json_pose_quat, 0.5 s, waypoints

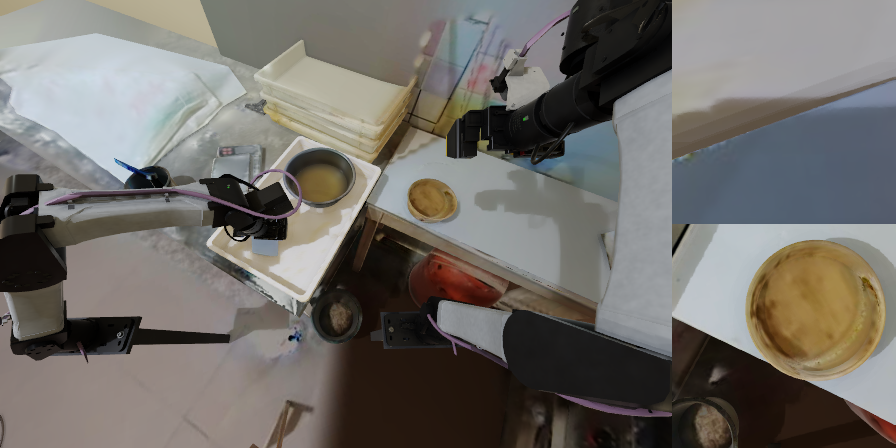R 273 -444 318, 48 -2 -88, -1 -100 2, 94. L 264 16 23, 32 6 -95, -3 -100 -7, 80. Camera -24 -175 609, 46 -2 -89, -2 -100 1
{"right": {"position": [0.273, -0.444, 0.318], "rotation": [0.008, 0.969, -0.002, 0.248], "gripper": 0.094}, "left": {"position": [0.264, 0.016, 0.023], "rotation": [0.034, -0.986, 0.019, -0.161], "gripper": 0.080}}

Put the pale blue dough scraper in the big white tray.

{"right": {"position": [0.272, -0.445, 0.276], "rotation": [-0.005, 0.960, 0.061, 0.272], "gripper": 0.044}, "left": {"position": [0.264, 0.004, 0.033], "rotation": [0.010, -0.986, 0.014, -0.166], "gripper": 0.094}}
